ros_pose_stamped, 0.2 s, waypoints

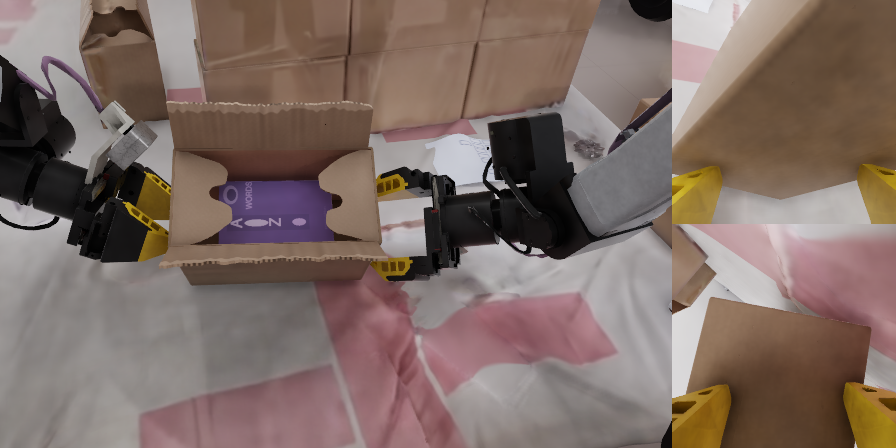R 300 -67 72, 24 89 -38, -78 -6 -63, 68. L 285 163 89, -5 -92 -38, -94 -9 34, 81. Camera -150 0 495, 74 -3 -68, -1 -100 3
right_pose: {position: {x: 0.3002, y: -0.0670, z: 0.0724}, orientation: {x: -0.711, y: 0.431, z: 0.153, w: 0.534}}
right_gripper: {position: 0.0676}
left_pose: {position: {x: 0.2847, y: 0.1625, z: 0.0888}, orientation: {x: 0.675, y: -0.485, z: 0.300, w: 0.467}}
left_gripper: {position: 0.0809}

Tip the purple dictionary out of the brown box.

right_pose: {position: {x: 0.2994, y: -0.0229, z: 0.1079}, orientation: {x: -0.721, y: 0.293, z: 0.129, w: 0.614}}
right_gripper: {position: 0.0667}
left_pose: {position: {x: 0.3048, y: 0.1613, z: 0.1212}, orientation: {x: 0.597, y: -0.557, z: 0.415, w: 0.401}}
left_gripper: {position: 0.0800}
